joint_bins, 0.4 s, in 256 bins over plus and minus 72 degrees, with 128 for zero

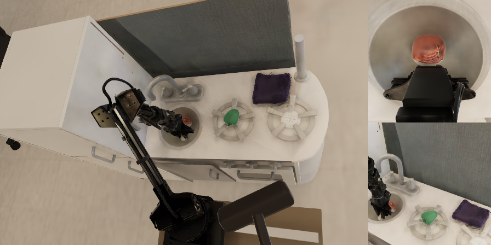R joints 29 56 18 6 18 24, 264 145 -27, -3 -1 -100, -1 -100 1, 14. Camera 3 -244 845, 30 39 -87, 13 -92 -37

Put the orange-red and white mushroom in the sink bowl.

128 128 127 126 129 130 196
